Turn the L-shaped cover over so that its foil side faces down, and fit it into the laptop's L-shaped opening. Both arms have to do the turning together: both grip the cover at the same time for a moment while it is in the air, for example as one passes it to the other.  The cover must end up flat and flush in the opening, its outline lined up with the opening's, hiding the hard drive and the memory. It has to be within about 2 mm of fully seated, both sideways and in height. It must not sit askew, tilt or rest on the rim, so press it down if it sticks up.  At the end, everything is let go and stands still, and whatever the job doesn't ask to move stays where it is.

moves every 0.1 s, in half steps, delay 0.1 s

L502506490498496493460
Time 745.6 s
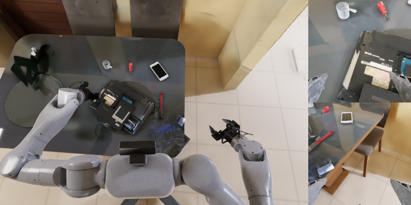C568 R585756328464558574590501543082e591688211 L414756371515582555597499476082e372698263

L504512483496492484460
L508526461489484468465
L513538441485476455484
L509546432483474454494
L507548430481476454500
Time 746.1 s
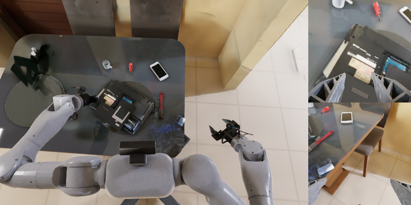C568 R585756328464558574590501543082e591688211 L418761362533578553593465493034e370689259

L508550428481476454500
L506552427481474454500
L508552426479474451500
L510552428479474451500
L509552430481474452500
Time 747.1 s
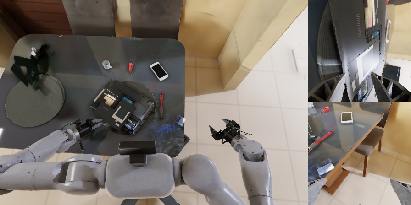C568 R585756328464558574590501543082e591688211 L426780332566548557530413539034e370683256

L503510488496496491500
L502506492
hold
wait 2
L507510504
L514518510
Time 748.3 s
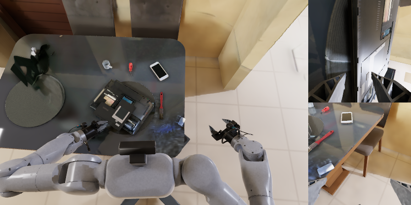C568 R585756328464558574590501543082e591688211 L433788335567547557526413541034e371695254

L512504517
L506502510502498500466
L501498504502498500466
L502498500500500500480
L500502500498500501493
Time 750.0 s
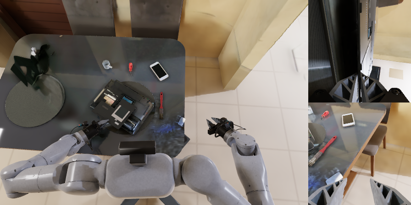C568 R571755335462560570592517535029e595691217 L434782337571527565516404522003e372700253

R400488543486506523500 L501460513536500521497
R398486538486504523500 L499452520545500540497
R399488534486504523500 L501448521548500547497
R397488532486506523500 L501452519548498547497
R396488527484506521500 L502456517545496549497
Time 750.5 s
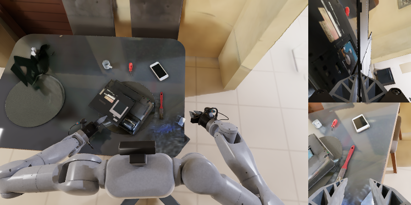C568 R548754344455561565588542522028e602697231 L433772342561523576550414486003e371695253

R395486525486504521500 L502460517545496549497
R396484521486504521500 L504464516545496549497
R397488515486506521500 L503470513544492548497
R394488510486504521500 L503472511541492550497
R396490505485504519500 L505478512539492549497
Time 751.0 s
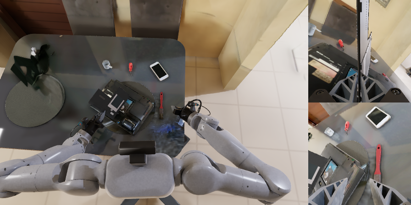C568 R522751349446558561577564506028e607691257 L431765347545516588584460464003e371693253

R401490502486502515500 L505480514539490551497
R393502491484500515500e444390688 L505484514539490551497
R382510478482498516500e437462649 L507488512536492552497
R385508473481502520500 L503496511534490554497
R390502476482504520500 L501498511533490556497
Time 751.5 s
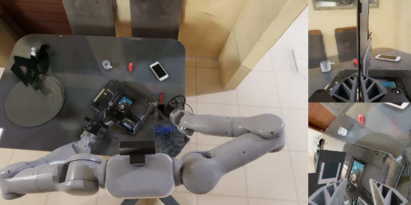C568 R497748350441556558564577492028e599671295 L431761350532503595593519468003e373701251

R391500474482504520500 L501504511533492558497
R393500473484504521500 L502508509533492558497
R394498471484504521500e450572558 L500512508531492557497
R406500472485504519500e459582541 L500514508526496552497
R418502473485504519500 L500518506523496547497
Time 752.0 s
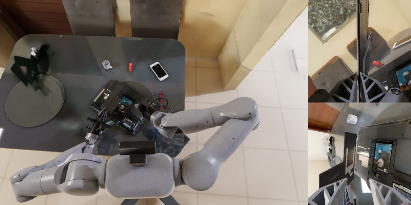C568 R472746346434551555548585478028e587680312 L431763351527491596569571487003e377711249

R444504478489502512500 L501514504517498531497
R461500484494502507500 L503512503510500517497
R483500496e496536499 L501504504504500509497
R492500498e504528493
R502504500
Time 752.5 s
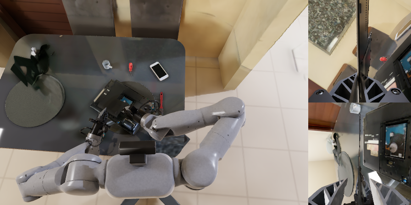C568 R464746343432550554543586473028e581690316 L431765352528487595556582495003e379715249

hold
hold
hold
hold
hold
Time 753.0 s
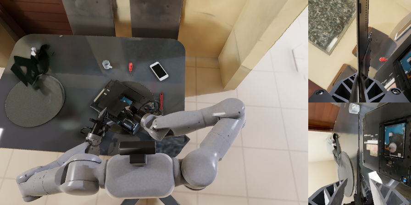C568 R464746343432550554542586473028e581691316 L431765352528487595556582494003e379715249

R488506507500496500500
R478512515500494498500
R470518521
R463522524500496498500e475546508
R469518515e484550498
R483516508
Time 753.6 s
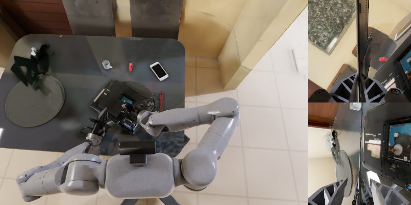C568 R458750348431551552545586475028e577695318 L431765352528488595556582494003e379715249

R492508500500500502471
R496500501502500500471
R498498500500500500485
hold
hold
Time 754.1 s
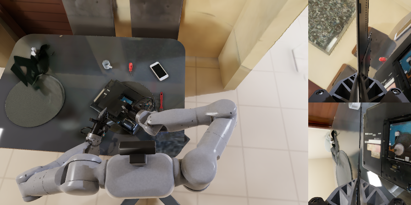C568 R457751348431551552544586475002e576698318 L431766352528488595556582494003e379715249

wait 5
L500500500500500500521
L500500500500500500521
L500502500500500500515
hold
hold
hold
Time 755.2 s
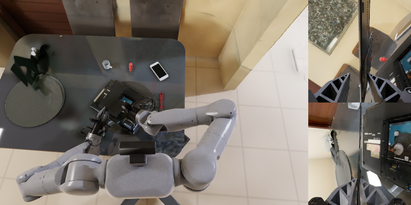C568 R457751348431551552545586474002e576698317 L431766352528487595556583494022e379715248

hold
L496502484
L493504469
L490510456
Re504520491 L489512454
R503506497501500502499e510528484 L484492459484506498500
R508516492501500504499 L480472464470512495500
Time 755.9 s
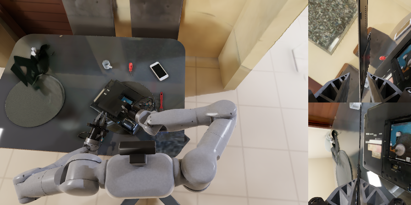C568 R457751348431550552544586475002e578700316 L428766344528490595558581491022e376706249

R520530486504498507499 L484472482456520493500
R530542481506498510499 L491486494447526491500
R539556477506500510499 L497492505445528490477
R539556477505498512499 L499500512444528492477
R539558475506498510499 L501500519446526493489
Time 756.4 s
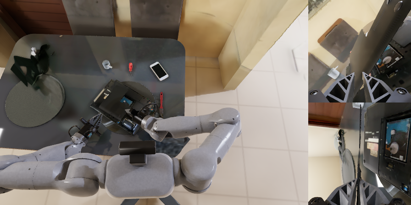C568 R462759343424538553534592482002e583706309 L426764342549531582558558443000e370679257

R538556479506500510499 L500504523447526491500
R535558476506498510499 L501508529447526489500
R537558476506498510499 L500512533454522493500
R525540484 L501502527469514492500
R520534485501500502499 L501498529474510489500
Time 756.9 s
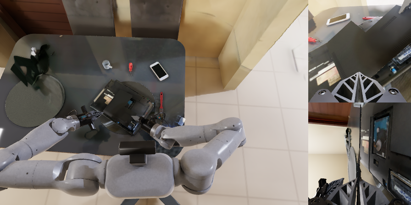C568 R470770339421528554526596488002e587712301 L427768346566556549546522414000e370680258

R520530485506498508499 L504512526463514491500
R520536485 L504500534474508489500
R515528489500500500499 L510488535488502491500
R506510493 L502496515
R503508495 L502498507
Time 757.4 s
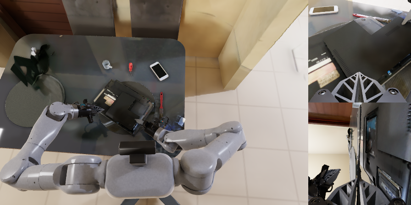C568 R473774337419522555521597491002e588714299 L427770350572562531539500408000e373702257

R501504496
R500504498
R500504498
hold
hold
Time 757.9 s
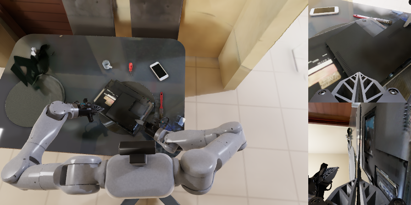C568 R473775336419523554521597491002e588715298 L427770350573562531539500408000e373703258

hold
hold
R498508500
R496514501502500500499
R494514500
R496510499
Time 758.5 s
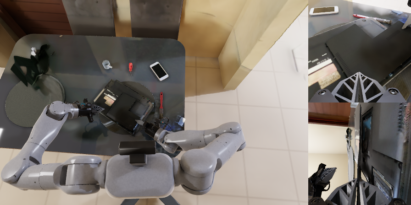C568 R473777337419522555521597492002e587715299 L427770350573562531539500408000e373703258

R498506501497500495519
R497502503492500490519
R497506503486500482513
R500516502484502475500
R502516500485502478500 L508504500
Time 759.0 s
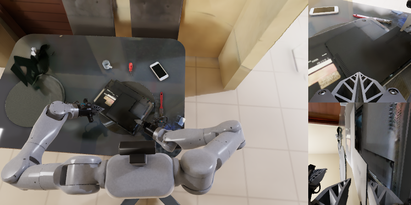C568 R473781337424538552534592483019e587714300 L427770350573562531539500408000e374704258

R503512497488500483500 L518508501
R505510495494500490500 L542514504
R508506494 L562518507
R513508491 L573516506
R515506489 L573514506
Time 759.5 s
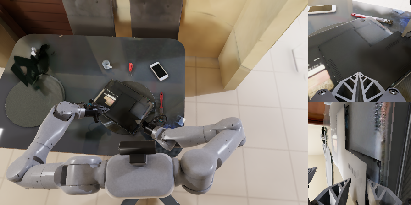C568 R475783336427546551541589478019e587711302 L438774351572562531540500408000e376709259

R516504487 L570518507
R514500485 L570524507
R517494484 L559528505
R521490483 L548530504
R520486486 L530524503
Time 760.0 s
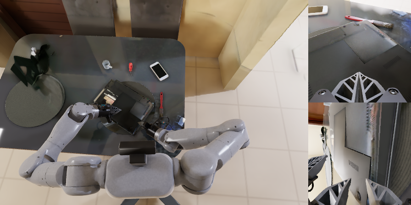C568 R479782333427547550541588478019e590710299 L453781352572562531539500408000e380718262

R517484490 L518516502
R510488494 L505508503
R505496497
hold
hold
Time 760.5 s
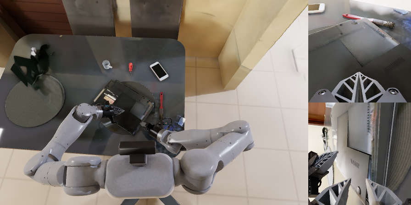C568 R481780332427546550541588478019e593708298 L455783352573562531539500408000e382721263

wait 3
L500508500
L500518500
L500520500
L502516500
L502514500
L500516498
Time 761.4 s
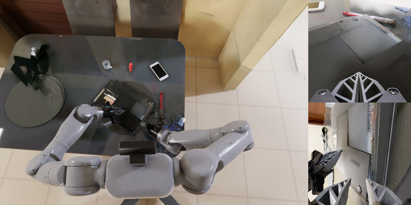C568 R481780331427547550541588478019e593707298 L455786353573561531539500408000e383722264

L499512498
L497510495
L499506498
L499506498
L499506496
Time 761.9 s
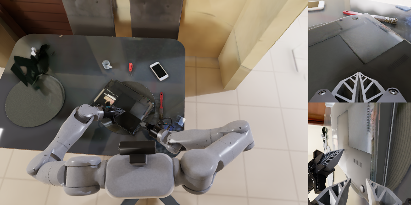C568 R481780331427547550541588478019e594706297 L455787353573561531539500408000e383721263

L499506496
L499504496
L499504496
L499504496
L499504496
L499504498
L499504498
L499504498
R505492495 L493490494
R513486491 L485474492
R529466483500500500540 L461446484502502500540
R544450474500500500540 L441424481504502499540
R548446475500502500540 L423426476504500501540
R545454478500502498530 L421432472502500500540
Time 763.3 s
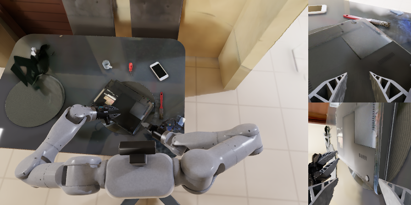C568 R488771326427546550541588478064e599701291 L444776348573561531539499408043e377711259

R531468485500502498518 L437454478501500502539
R520480493500502500506 L458472487501500502524
R509490498 L485484494502502500508
R506496501 L496490501
L503490505
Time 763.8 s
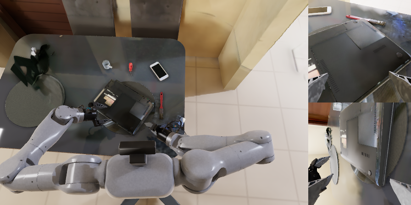C568 R492767324427547550542588478081e604695284 L435770344572562530539500408081e372697256

L505490505
L505490505
L503490505
L503492505
L501494504
L501496502
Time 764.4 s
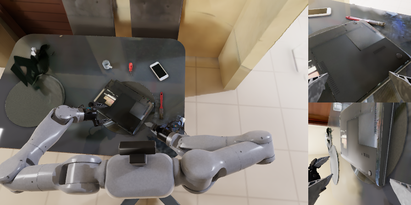C568 R492767324427547550541588478081e604695283 L435769344573562531538500408081e372697256

hold
hold
hold
hold
hold
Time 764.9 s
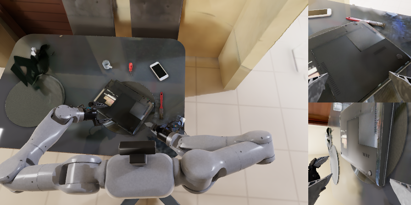C568 R492766324427547550541588478081e604695283 L435769344573562531538501408081e372697256

hold
hold
hold
hold
hold
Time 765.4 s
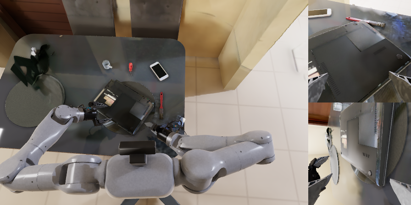C568 R492766324427547550541588478081e604695283 L435769344573562531538500408081e372697256

hold
hold
hold
hold
hold
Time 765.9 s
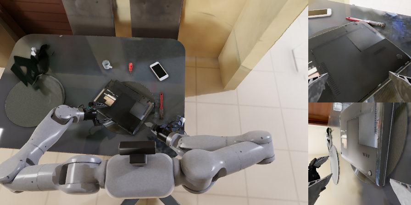C568 R492766324427547550541588478081e604695283 L435769344573562531538500408081e372697256

done
